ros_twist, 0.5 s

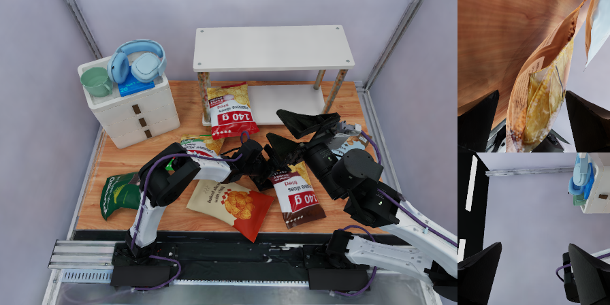R 198 -79 456, 86 49 9, 3 14 -99, 83. L 266 -147 54, 26 -76 -59, 37 -49 79, 83. Camera -166 13 953, 51 2 -86, 2 -100 -2

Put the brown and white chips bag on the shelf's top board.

right_twist: {linear: {x: 0.000, y: 0.000, z: 0.000}, angular: {x: 0.00, y: 0.00, z: 0.00}}
right_gripper: {position: 0.083}
left_twist: {linear: {x: 0.001, y: 0.000, z: 0.000}, angular: {x: 0.00, y: 0.00, z: 0.00}}
left_gripper: {position: 0.062}
